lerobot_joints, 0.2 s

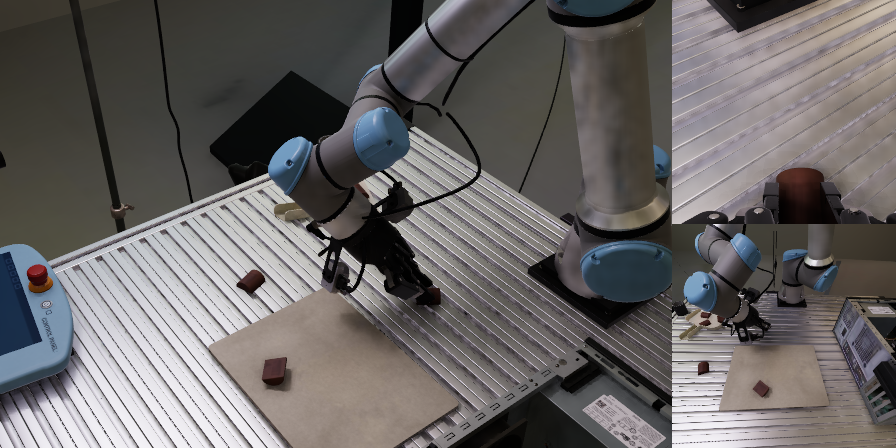R joints 40 -75 125 -101 -97 -11, 251 -143 18, -51 39 -77, 61 80 0, 25. Camera 931 535 891, -47 -63 -62, -80 60 0
{"j1.pos": 40.1, "j2.pos": -75.2, "j3.pos": 125.1, "j4.pos": -101.2, "j5.pos": -96.6, "j6.pos": -10.9, "grip.pos": 30}

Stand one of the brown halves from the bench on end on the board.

{"j1.pos": 41.0, "j2.pos": -80.1, "j3.pos": 125.9, "j4.pos": -100.6, "j5.pos": -95.5, "j6.pos": -10.7, "grip.pos": 0}
